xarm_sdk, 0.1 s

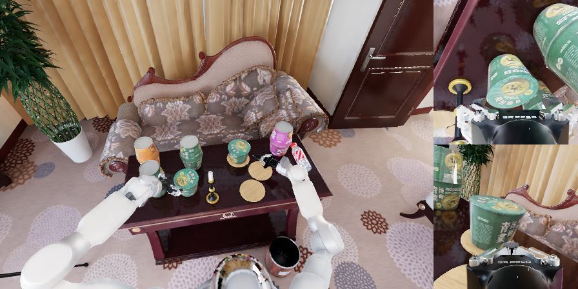R 798 -222 57, 72 65 -25, 70 -68 23, 0. L 575 225 158, 58 -36 -73, 71 67 23, 102. Camera -86 43 1111, 69 -3 -72, -8 -100 -3
right.set_servo_cartesian([798.0, -222.1, 57.0, 137.1, -70.0, 86.9])
right.set_gripper_position(0)
left.set_servo_cartesian([575.1, 224.6, 158.2, 162.5, 39.7, 121.8])
left.set_gripper_position(842)

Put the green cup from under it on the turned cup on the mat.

right.set_servo_cartesian([783.4, -212.9, 54.3, 135.8, -70.0, 89.6])
left.set_servo_cartesian([545.0, 252.7, 113.4, 161.6, 38.5, 125.8])
left.set_gripper_position(850)
